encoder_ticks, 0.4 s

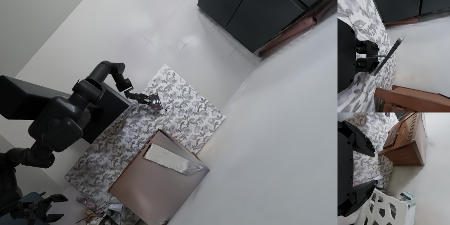R joints 49 -30 -87 -146 -50 63 53, 268 -452 434, 75 29 -59, 36 -93 1, 82. L joints 21 44 -44 -74 39 -58 48, 283 432 75, 89 40 -21, 41 -91 -1, 11. Camera 463 351 1589, -3 5 -100, 81 59 0
2603,1708,1060,390,1481,2762,2653,82,2284,2551,1542,1209,2489,1390,2591,11

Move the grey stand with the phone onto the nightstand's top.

2603,1708,1060,390,1481,2762,2653,82,2332,2624,1526,1192,2507,1321,2512,0
